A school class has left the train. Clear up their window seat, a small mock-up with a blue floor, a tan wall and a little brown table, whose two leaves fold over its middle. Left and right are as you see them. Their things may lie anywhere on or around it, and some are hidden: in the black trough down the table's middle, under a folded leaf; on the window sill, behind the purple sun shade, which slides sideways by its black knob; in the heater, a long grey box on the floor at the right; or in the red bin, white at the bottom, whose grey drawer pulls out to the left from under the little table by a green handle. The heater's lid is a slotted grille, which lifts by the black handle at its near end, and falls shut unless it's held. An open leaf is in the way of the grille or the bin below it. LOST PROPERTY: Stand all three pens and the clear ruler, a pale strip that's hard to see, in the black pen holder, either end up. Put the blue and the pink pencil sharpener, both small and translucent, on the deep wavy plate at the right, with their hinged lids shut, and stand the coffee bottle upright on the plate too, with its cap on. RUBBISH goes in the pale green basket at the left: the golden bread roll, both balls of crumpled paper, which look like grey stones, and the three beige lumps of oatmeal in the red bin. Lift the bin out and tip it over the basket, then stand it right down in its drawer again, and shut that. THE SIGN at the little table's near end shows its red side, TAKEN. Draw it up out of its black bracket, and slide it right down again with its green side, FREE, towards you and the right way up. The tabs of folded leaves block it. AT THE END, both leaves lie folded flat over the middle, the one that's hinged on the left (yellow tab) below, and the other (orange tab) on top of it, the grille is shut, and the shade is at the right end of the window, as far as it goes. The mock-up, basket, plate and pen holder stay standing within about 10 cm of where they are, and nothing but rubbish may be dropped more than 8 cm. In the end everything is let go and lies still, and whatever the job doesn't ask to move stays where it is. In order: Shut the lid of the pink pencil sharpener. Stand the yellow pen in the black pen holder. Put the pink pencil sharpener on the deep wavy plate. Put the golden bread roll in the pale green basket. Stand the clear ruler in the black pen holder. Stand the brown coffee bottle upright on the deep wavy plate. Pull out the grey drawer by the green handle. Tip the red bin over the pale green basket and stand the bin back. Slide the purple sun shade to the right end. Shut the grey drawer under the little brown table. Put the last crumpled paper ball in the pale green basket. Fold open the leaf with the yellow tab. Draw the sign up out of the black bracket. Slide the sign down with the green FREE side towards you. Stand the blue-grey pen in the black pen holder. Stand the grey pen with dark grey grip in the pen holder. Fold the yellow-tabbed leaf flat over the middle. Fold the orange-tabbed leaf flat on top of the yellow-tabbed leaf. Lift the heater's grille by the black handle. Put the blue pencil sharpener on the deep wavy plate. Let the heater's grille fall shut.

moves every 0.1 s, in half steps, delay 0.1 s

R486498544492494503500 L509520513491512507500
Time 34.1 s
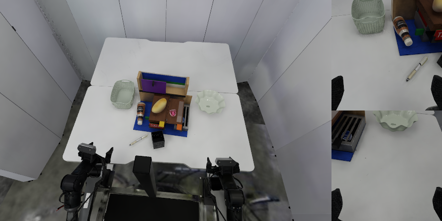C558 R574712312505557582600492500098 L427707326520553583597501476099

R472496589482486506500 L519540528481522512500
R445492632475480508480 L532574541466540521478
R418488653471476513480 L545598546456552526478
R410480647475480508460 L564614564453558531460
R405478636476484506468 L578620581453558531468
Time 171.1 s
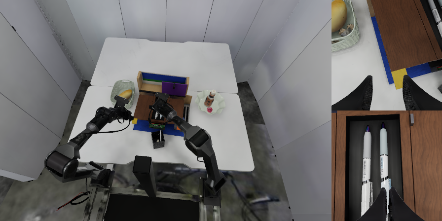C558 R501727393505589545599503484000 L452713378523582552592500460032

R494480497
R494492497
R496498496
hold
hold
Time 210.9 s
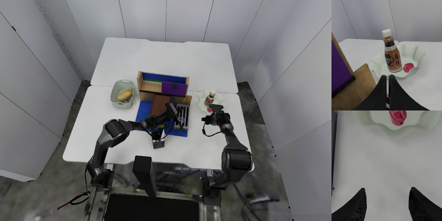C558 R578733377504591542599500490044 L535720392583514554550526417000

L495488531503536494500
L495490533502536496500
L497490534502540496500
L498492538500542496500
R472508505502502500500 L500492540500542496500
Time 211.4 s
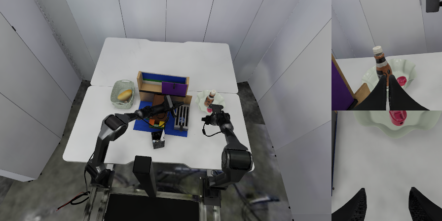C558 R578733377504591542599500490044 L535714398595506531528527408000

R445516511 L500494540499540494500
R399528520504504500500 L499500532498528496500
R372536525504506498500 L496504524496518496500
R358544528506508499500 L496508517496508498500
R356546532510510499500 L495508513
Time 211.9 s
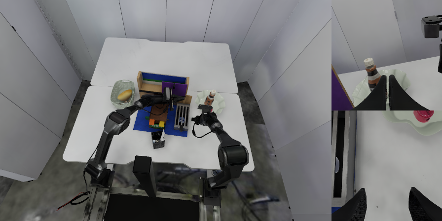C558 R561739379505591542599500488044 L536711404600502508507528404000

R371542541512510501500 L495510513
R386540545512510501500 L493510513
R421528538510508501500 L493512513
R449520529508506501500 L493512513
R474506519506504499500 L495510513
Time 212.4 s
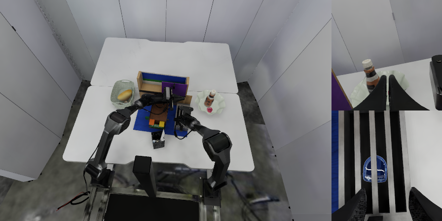C558 R538749385509589545598500481044 L536712404600502506506527404000

R487496513 L497506508
R493492511 L499500506
R497492508 L500498504
R499492506 L500498502
R499492506
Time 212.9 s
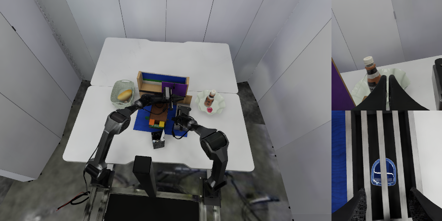C558 R536750386509588546598501480044 L535713405600502507507526404000

R500494504
R500496502
hold
hold
hold
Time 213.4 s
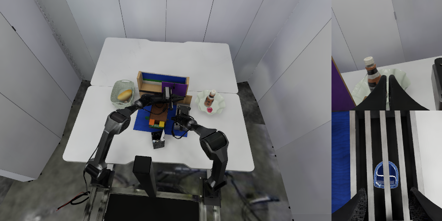C558 R536749387509588548598501481044 L535713405600502507507526404000

hold
R534486495498498500500
R565472490
R612452477494494501500
R643442466492492501500
R645444460492490503500 L509506485494486503500
R638450454492488501500 L517510472486472505500
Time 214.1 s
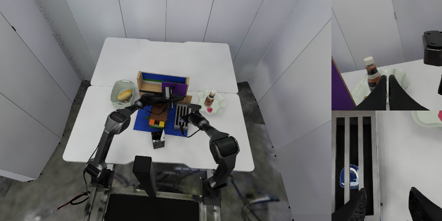C558 R554742384508589545599499483044 L535713405600502508508525404000

R601464460494490501500 L533516445479452508500
R569476469496492500500 L543514425475438510500
R532488481 L542518412473432515500
R511496489 L532518415473434515500
R503500492 L514514438479454512500
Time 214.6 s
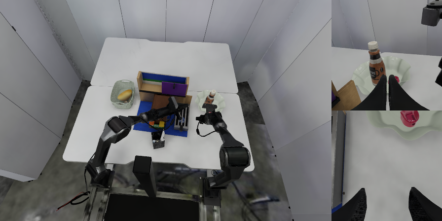C558 R571735379506590542599499488044 L542717393589513543541513410000

R501500494 L504520441481458510500
R501500494 L500518456487470507500
R499498494 L503526443487464509500
R500498496 L503522449489474509500
L500538434489466513500
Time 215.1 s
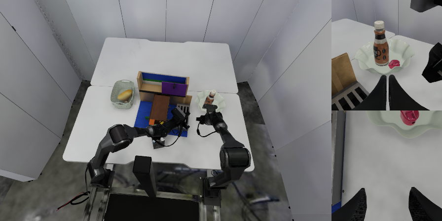C558 R571735378506590542599499489044 L544723382573527563564506424000

L494554422491458515500
L488576417498454518500
L482594417502454520500
L474596436506462518500
L469590453510468515500
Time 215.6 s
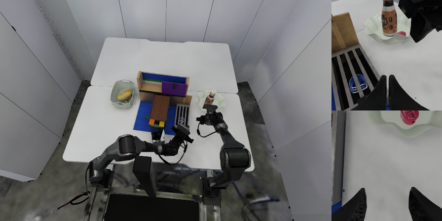C558 R571735378505591542599500488044 L542737366549538579582511443000

L470582477511474513500
L471574493513478509500
L479560510511484505500
L484548522510488503500
L493530531508492499500
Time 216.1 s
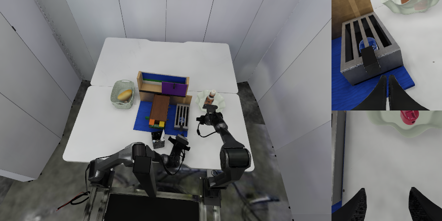C558 R571735378505591542599500488044 L535756362532537587588523458000

L498518542508496499500
L502508544506498497500
L506502542506500497500
L507500529
L510500519
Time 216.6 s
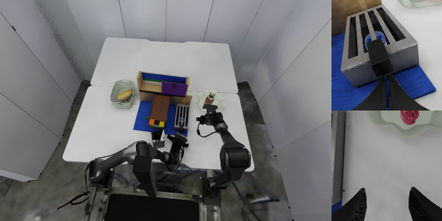C558 R571735378505590542599500488044 L533760370527536589590524463000

L511498509
L511496505
L508488503
L508480501
L508464503
L507450505
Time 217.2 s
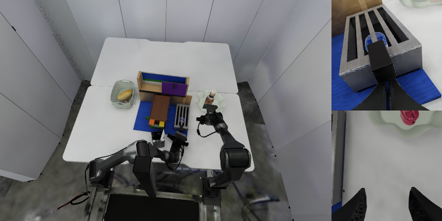C558 R571735378505590542599500488044 L533761371528536589590524462000

L507434513
L504428522
L503424530
L504422538
L504426542
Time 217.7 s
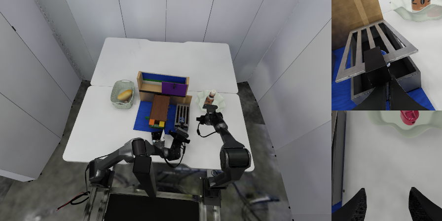C558 R571735378505590542599500488044 L535751373529536588589524461000

L506430540
L505444530506502497500
L506456522506504497500
L507468511504504498500
L509474507
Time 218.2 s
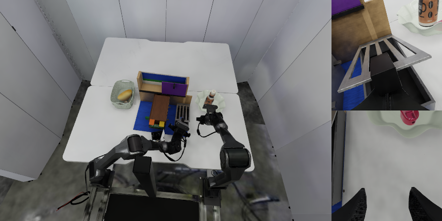C558 R571735378505590542599500488044 L534743380528536589589524462000

L509476505506504497500
L509476505506502497500
L506478503
L506478503
L506480503
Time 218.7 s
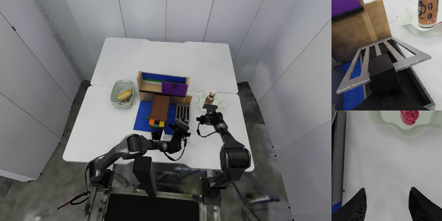C558 R571735378505590542599500488044 L535742380529536589589524461000

L504484504
L502490502
L500496502
hold
hold
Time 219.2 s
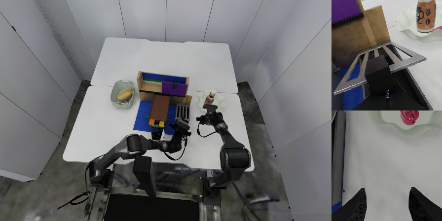C558 R571735378505590542599500488044 L536740381530534589589524461000

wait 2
L497492506500502500500
L497482512500506500500
L498472518500514500500
L498472516500522502500
L495480515500526502500
L495486511502528502500
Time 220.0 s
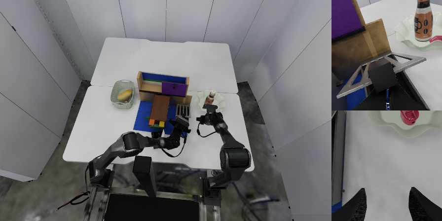C558 R571735378505590542599500488044 L536734384537532587586524455000

L497488508502526500500
L497490506502526498500
L497492508502524498500
L497492506502524498500
L497494506502524498500
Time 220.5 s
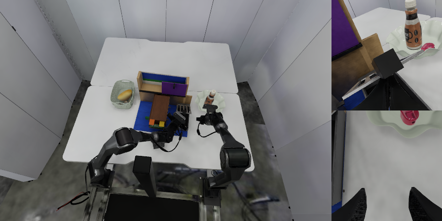C558 R571735378505590542599500488044 L535729387552528581577526442000

L494496505500524498500
L494496505500522496500
L494496505500522496500
L497496506502522496500
L495498507502522496500
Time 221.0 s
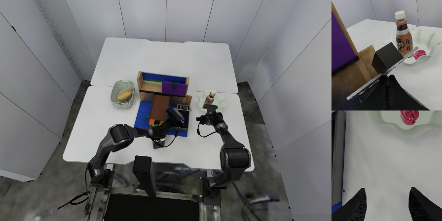C558 R571735378505590542599500488044 L535725389565524572567526431000

L495496507502520496500
L495498507500520496500
L495496509501520494500
L493498509501522494500
L493496509501522492500
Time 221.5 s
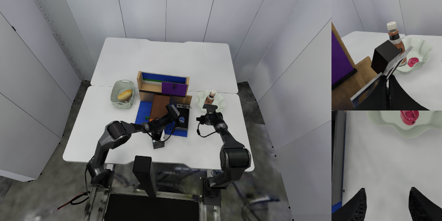C558 R571735378505590542599500488044 L535723392576518562557527422000

L495494511503522492500
L495496511501522490500
L497496512501522490500
L497496514499522492500
L500496516499522494500
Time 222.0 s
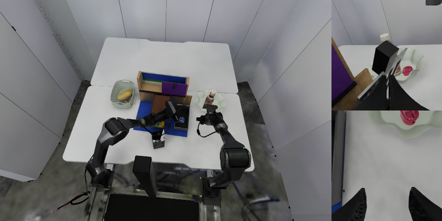C558 R571735378505590542599500488044 L534719394586511550545528415000

L500496516498522496500
L500498516496520496500
L499500514496520496500
L499502514496518496500
L501504514494516499500
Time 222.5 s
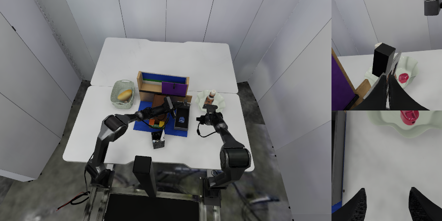C558 R571735378505590542599500488044 L534716397593508536533529410000

L501506514494514499500
L501508514494514499500
L501508512494512499500
L501508512494512499500
L501508512494510499500
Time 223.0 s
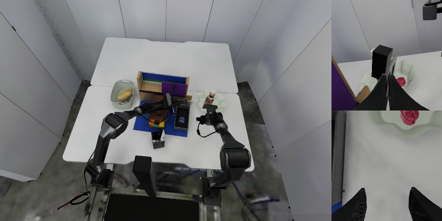C558 R571735378505590542599500488044 L534714400596506526523529407000

L501508512492510499500
L501508512492510499500
L501508512494508497500
L501508512494508497500
L501508512494508497500
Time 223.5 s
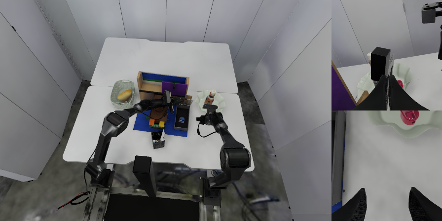C558 R571735378505590542599500488044 L535713402598505518516529406000

L499508512494508497500
L499508512494506499500
L499508514492506499500
L501508514492506497500
L501510514492506497500
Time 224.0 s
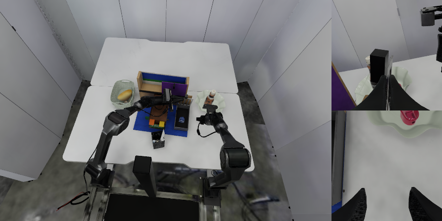C558 R571735378505590542599500488044 L535712403599503511510529405000

R476508504 L501510512494504497500
R451516509502502500500 L501510512494502499500
R415526516 L501510512492502499500
R391538521502504500500 L499510510492500499500
R382546526504506500500 L499512508492500499500
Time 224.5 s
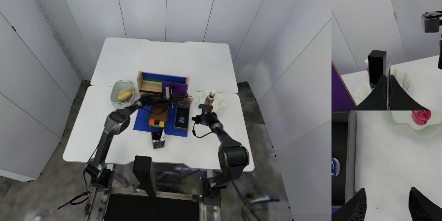C558 R562737379505590543599500487044 L535712405600502507507529405000

R378544530508508499500 L499512506492498499500
R391544535508508499500 L501512506494498499500
R403546536508508499500 L501514506494498501500
R433536531506508499500 L501512506494498501500
R454528525504506500500 L501510506494498499500
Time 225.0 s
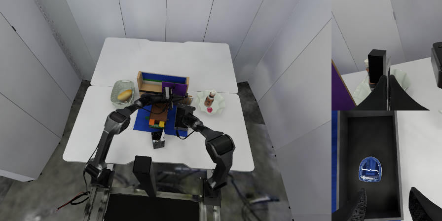C558 R540747384508588546598501482044 L535712405600502507506529404000

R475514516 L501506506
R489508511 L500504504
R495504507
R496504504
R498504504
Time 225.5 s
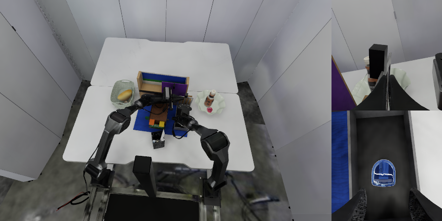C558 R536749386508588547598502479044 L535713405600502507507526404000

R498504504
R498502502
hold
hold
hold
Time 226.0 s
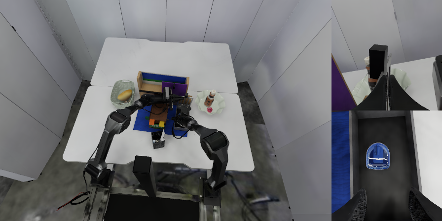C558 R536749387509588547598501480044 L535713405600501508507526404000

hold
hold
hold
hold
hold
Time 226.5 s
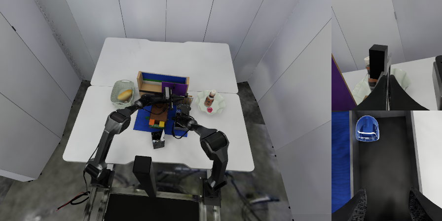C558 R536749387509588547598501480044 L535713405600501508507526404000

R500496504501494506500
R501492506501488514500
R499490512508476523494
R498486518513470531494
R495488529525468528484
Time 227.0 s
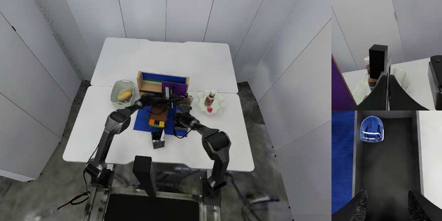C558 R536749388499588548599507488041 L535713405600501508507526404000

R492490537536468521487
R490494541543472510481
R492496545549474503487
R494502545546482498489
R498504544543486492495
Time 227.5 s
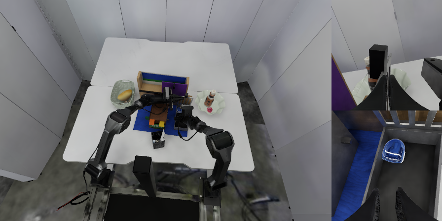C558 R534749395478574564598518513014 L535713405600501508507526404000

R502504544539496488500
R504506542537502486500
R508508541529508485500
R508512541525512484500
R508508541517510488500
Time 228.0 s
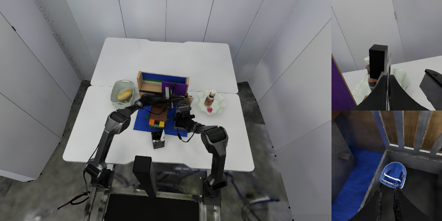C558 R533752403481559578598506519011 L535713405600501508507526404000

R506502546515510492500
R502498546510506497500
R500498544508504497500
R501500536506504499500
R505506528
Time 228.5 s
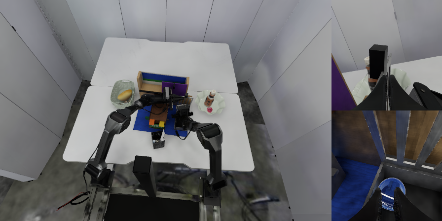C558 R532755411486555582599501517011 L535713405600501508507526404000

R506510518
R507510511
R509506507
R509502505
R509498507
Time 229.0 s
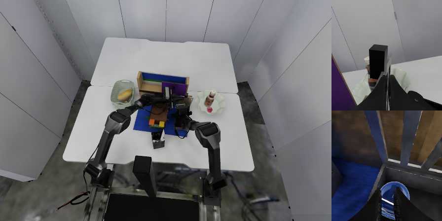C558 R531757413486555582599501517011 L535713405600501508507526404000

R509496505
R512498499
R513498491
R516498480
R517500470
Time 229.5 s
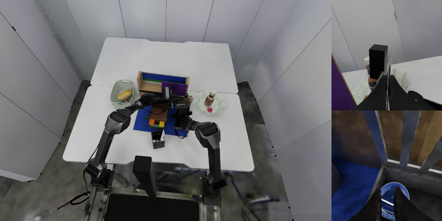C558 R532757413486555583599501516011 L535713405600501508507526404000

R517500464
R516498462
R516498462
R515494464
R511486467
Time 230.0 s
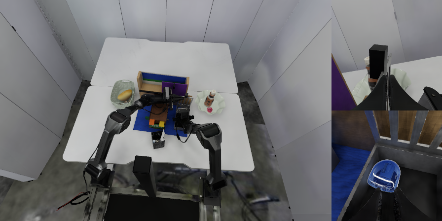C558 R535760406487557581599500515011 L535713405600501508507526404000

R511482469
R509484471
R509484473
R508484479
R511486485
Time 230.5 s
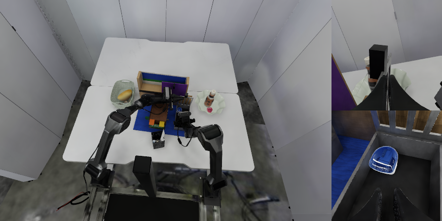C558 R536759399487556582599500516010 L535713405600501508507526404000

R509480491504500500500
R510472495
R508460495500498502500
R507452493497496506500
R507454487487490511507
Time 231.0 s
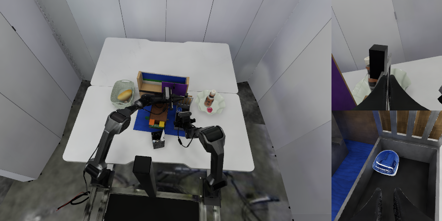C558 R536755398485555582599501517010 L535713405600501508507526404000

R506458483479488516507
R504468478469492515519
R500472478465498511516
R502480478462510504522
R504488480462518498515
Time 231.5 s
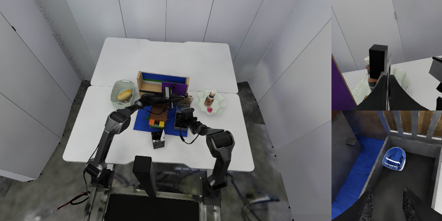C558 R535749394475568569597514521034 L535713405600501508507526404000

R508496481465526491509
R504500480469530487500
R506504483478532482500
R509510487486530477500
R507514491492522481500
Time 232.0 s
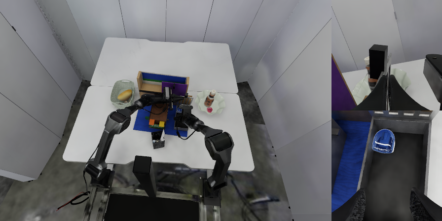C558 R536749391493583555600508501047 L535713405600501508507526404000

R505512493495516486500
R504506496497508492500
R502502498
hold
hold
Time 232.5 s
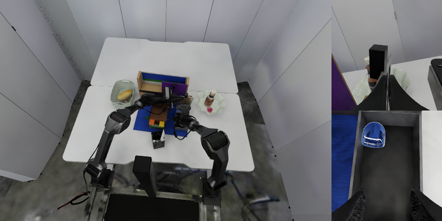C558 R536750390504585553600500492047 L535713405600501508507526404000

hold
R500494502501494508500
R498488504502486518500
R495484513510476525488
R492480521521470530488
R489484531534468523479
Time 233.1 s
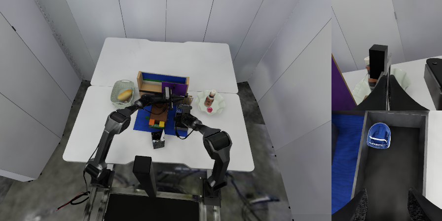C558 R536750390493584553600508501039 L535713405600501508507526404000

R490488541546470516485
R492492545549478507481
R494500547548482501488
R498508546542496494494
R505510548537506488500
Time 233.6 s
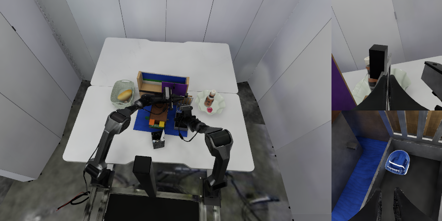C558 R533750398474566570597513523010 L535713405600501508507526404000

R511514547529516485500
R511514547523518486500
R507508548515514488500
R505502548511512493500
R502500544508506497500
